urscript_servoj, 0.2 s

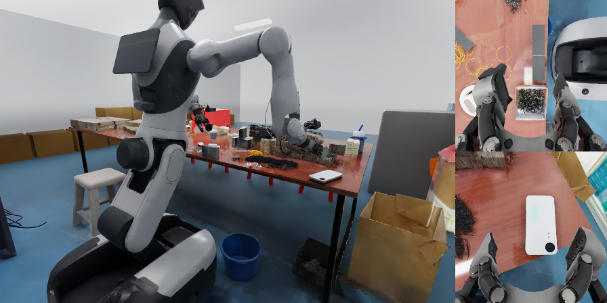R joints -121 16 47 -93 34 1 -47, 280 -658 128, 75 -36 -55, -38 -92 8, 103. L joints 57 -51 -40 -114 41 -38 -62, 296 35 172, -1 -57 -82, -100 2 0, 62. Camera -735 -868 381, 79 56 -25, 58 -81 1
servoj([-2.1046, 0.2825, 0.8203, -1.6310, 0.5854, 0.0194, -0.8192]) # right
rq_move(36) # right
servoj([0.9882, -0.8931, -0.7046, -1.9879, 0.7234, -0.6656, -1.0847]) # left
rq_move(125) # left

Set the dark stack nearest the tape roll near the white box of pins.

halt
